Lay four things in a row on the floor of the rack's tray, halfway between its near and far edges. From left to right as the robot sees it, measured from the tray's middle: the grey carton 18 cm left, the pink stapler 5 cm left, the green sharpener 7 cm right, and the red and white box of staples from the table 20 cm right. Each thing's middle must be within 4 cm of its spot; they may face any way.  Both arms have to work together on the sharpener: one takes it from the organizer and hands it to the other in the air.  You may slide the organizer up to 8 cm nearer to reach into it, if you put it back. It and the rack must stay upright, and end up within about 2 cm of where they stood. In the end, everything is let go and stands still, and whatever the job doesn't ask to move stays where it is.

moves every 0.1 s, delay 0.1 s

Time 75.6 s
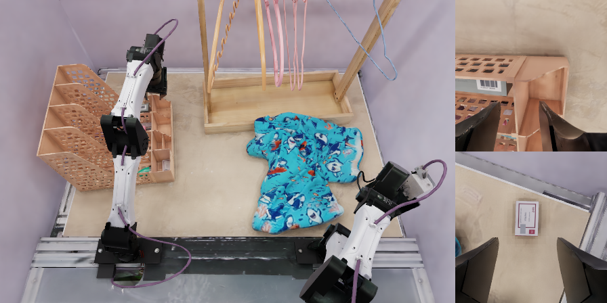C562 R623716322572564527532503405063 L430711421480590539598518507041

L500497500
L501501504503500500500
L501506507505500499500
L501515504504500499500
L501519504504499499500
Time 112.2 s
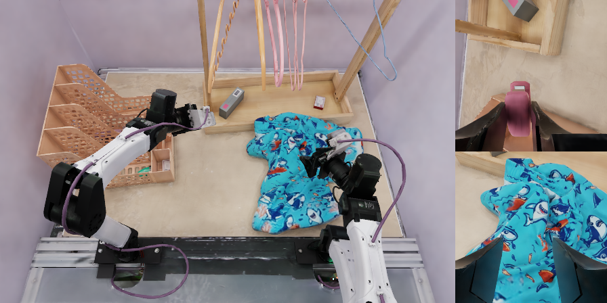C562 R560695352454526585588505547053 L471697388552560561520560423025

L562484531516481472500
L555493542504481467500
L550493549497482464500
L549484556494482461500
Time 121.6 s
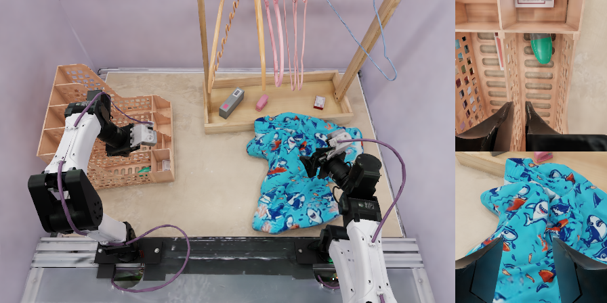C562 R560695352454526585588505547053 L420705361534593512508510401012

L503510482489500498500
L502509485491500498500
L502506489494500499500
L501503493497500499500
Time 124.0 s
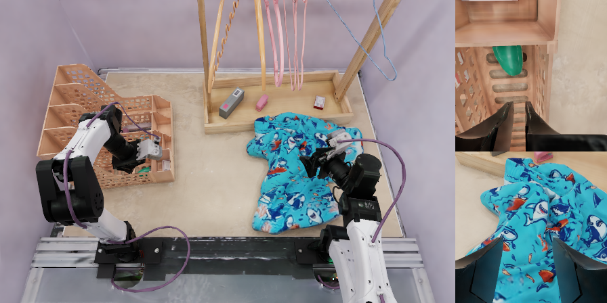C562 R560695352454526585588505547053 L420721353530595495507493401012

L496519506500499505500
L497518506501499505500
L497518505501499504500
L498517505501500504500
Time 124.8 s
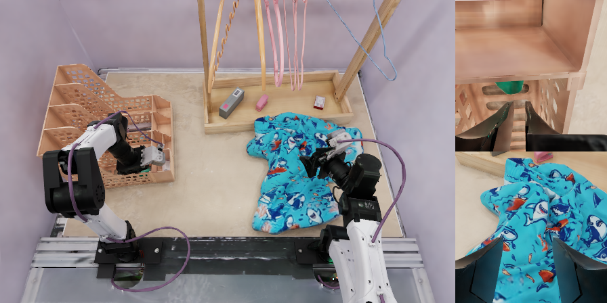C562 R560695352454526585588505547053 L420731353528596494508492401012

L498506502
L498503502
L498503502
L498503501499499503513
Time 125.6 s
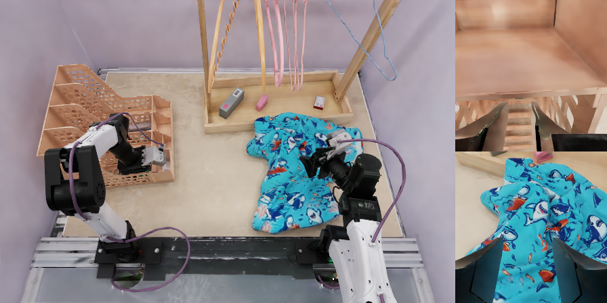C562 R560695352454526585588505547053 L419732355526597496508494400024

L500500495497500500500
L504498496498499497500
L509498497498499494500
L511498498499499492500
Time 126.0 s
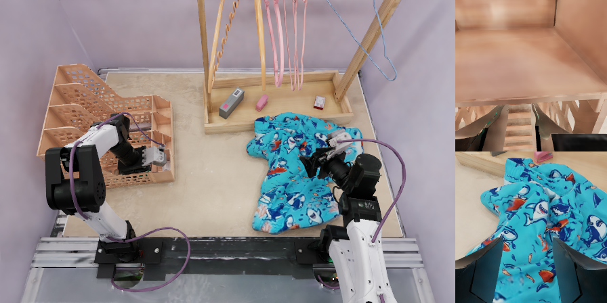C562 R560695352454526585588505547053 L419733355525597496508494401024

L513497499500499489500
L514498502502499489500
L513498505504499489500
L511500506507500491500
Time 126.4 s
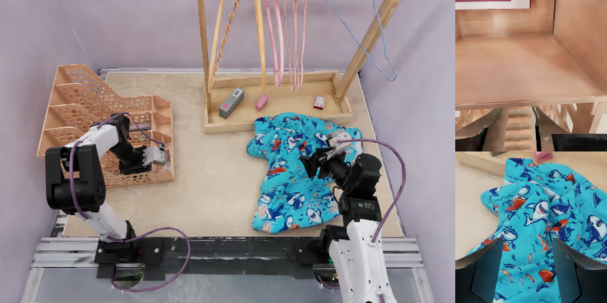C562 R560695352454526585588505547053 L421733355530595496508493401025

L509501507509500493500
L508501505509500493500
L507498503507500493500
L507497502505500493500
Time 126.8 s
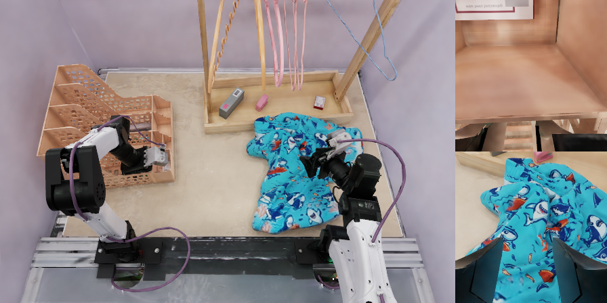C562 R560695352454526585588505547053 L422734355532595500508497400025

L507497501503500494500
L507497501503500495495
L507496501503500495495
L506496501503500495495
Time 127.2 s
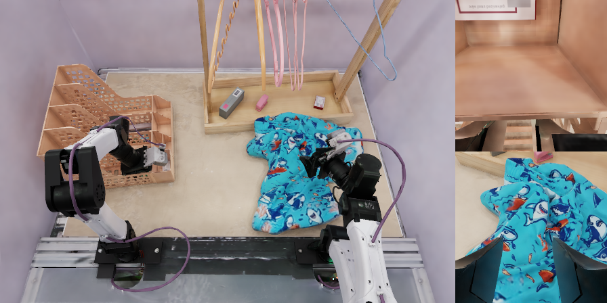C562 R560695352454526585588505547053 L422734356533594501508498400024

L506496501503500495505
L506497501503501495500
L504493499502501496500
L501490497500501498500
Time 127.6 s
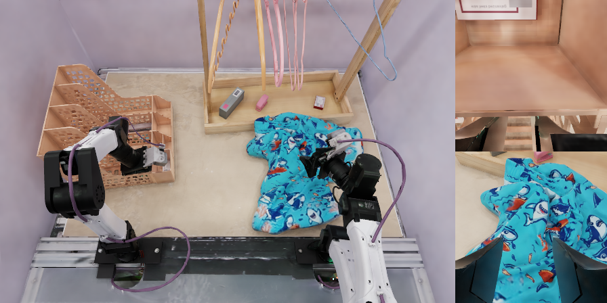C562 R560695352454526585588505547053 L423734356534594502509499400024

L499486498
L497484498498501501500
L496482497497501501500
L495480496497501502500
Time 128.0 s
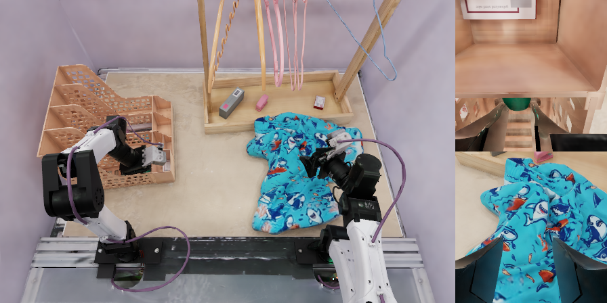C562 R560695352454526585588505547053 L423732355536593503508499400024

L495474495497501501500
L495468494497501501500
L496459496497501500500
L496453499499501500500
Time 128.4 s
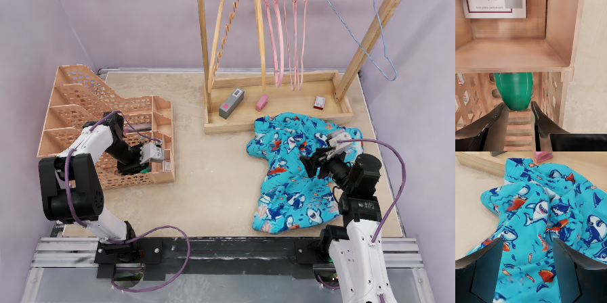C562 R560695352454526585588505547053 L423725353538593499509495400024

L495451504
L495452505502501500500
L494459506503501501500
L494464506503501501500
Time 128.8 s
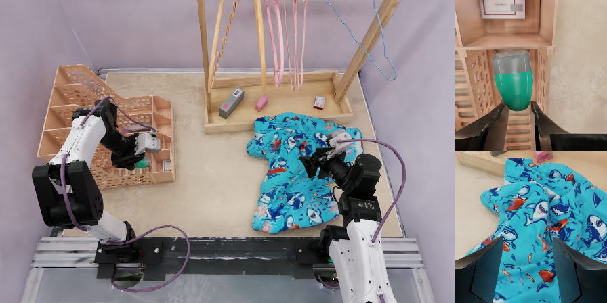C562 R560695352454526585588505547053 L424712354540592499509495401024

L493473508504502502500
L492478511505502503500
L492486510505502504500
L492491509504502504500
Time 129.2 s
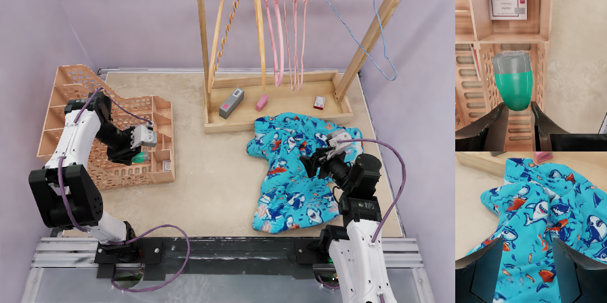C562 R560695352454526585588505547053 L424705355542591500509496400024

L492493509504501504500
L492494510505501504500
L492494511505501504500
L492494511505501504500
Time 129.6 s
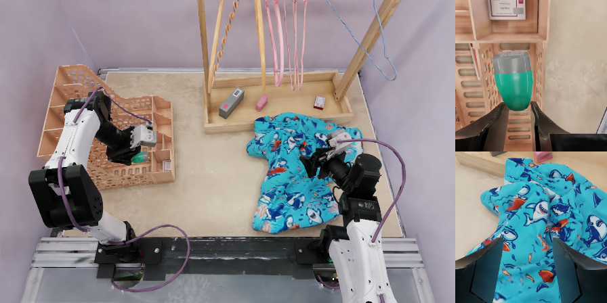C562 R560695352454526585588505547053 L424704354542591500509496400024

L492494510505501504500
L493497507503501504500
L494500504502501503500
L496501503501501503500
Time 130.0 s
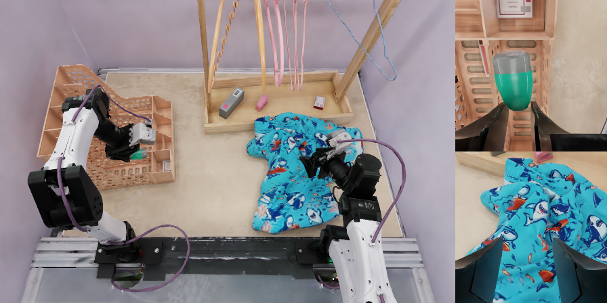C562 R560695352454526585588505547053 L423702356540591502508499400024

L497501503
L498500503
L499500502
hold
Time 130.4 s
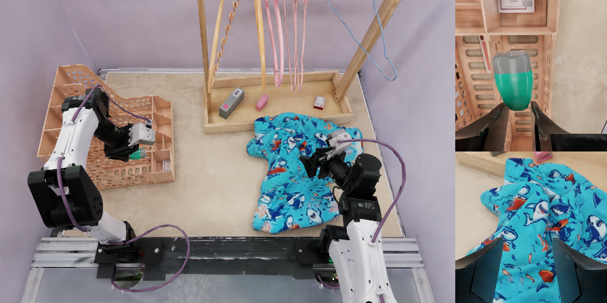C562 R560695352454526585588505547053 L422702357539592503508500400024

hold
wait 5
R497503498494501504509 L508498503503499496500
R493506495489503508509 L514495506505499493500
R485505491481504514507 L526489510511499488500
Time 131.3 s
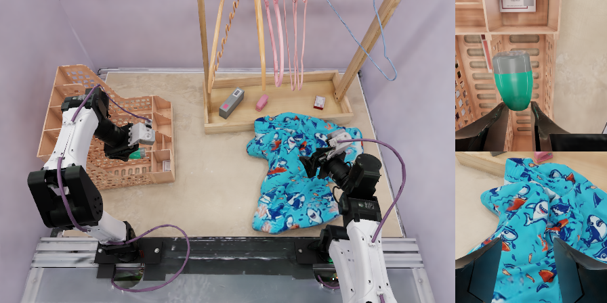C562 R560695352454527584588506547059 L422702357539592503508500400023

R477501489475505520500 L536482512515499483500
R468494487468505526500 L550473514521499477500
R461490485464505530500 L560466517525500472500
R455488484460505533500 L570459520530501468500
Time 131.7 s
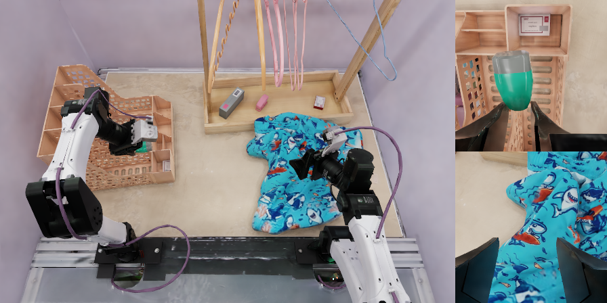C562 R551695348447536577584531543062 L429697360549585517508515401023

R452487484458504535500 L575452523533502465500
R452484488457504536500 L579451519536506465500
R451480492457503536500 L579450515539510467500
R448475496458502537500 L575459507539516471500
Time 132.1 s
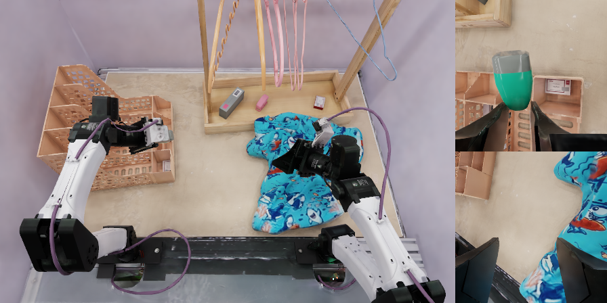C562 R534693343434547558566573518062 L452686363572557539512545412023

R446469500459501537500 L570464502539519476500
R448464507461500537500 L562470499536519480500
R449461513462500537500 L556473496534518482500
R454462516465500535500 L547475495530516484500
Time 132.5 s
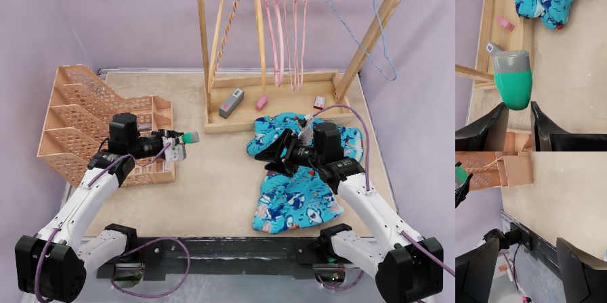C562 R520688344420544540540590481062 L472684361588531537507568427023

R457463516468499533500 L541477494526514486500
R462465514473499529500 L533481494521512488500
R467466514477499526500 L529488494516510490500
R472470512482499521500 L521496494510508493500
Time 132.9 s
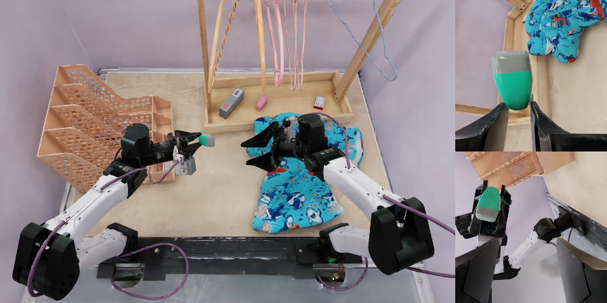C562 R509684349410533529516586452062 L483681359594516530505580441023

R477473510486499518500 L515500494506506495500
R483479507490499513500 L509499496503504496500
R488484505494498509500 L506499496502503497500
R492487503497498506500 L505499496501502497500
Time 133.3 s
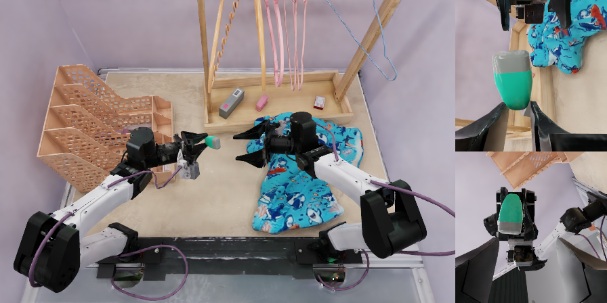C562 R504681351407526526506581441062 L485681358595513527505583444023

R495490502499498504500 L504500496
R496490501500498503500 L504501496
R497490501 L503502497
R497491501 L503502497
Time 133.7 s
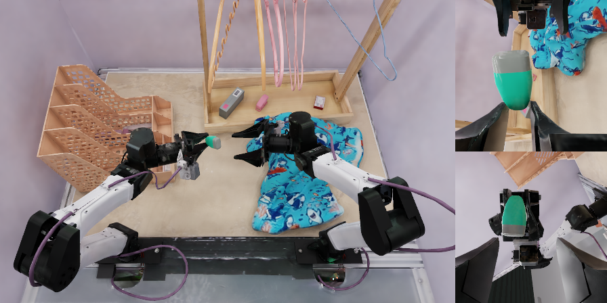C562 R503680352406525525504579439062 L486681358596511527505583445023

R497491501 L502500498
R497492501
R498494501
R499497500
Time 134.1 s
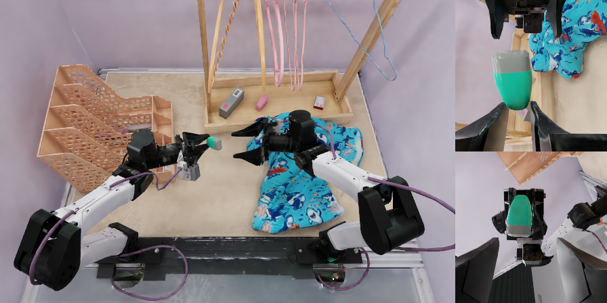C562 R503679352406523524504580440062 L487681358596510526506583445023

hold
hold
hold
R495501502499502498492
R489502504499502497492
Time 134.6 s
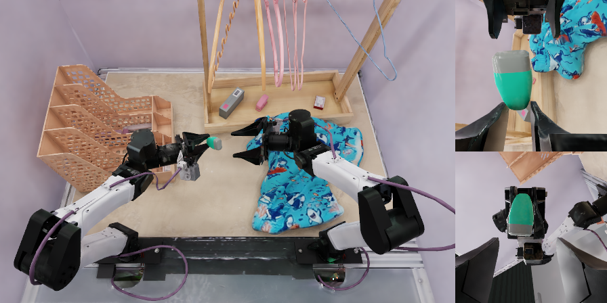C562 R503678352405522524504580440061 L487681358596510526506583445023

R482502505498503496492
R479504507497504495500
R478506507497504495500
R479506507497504495500
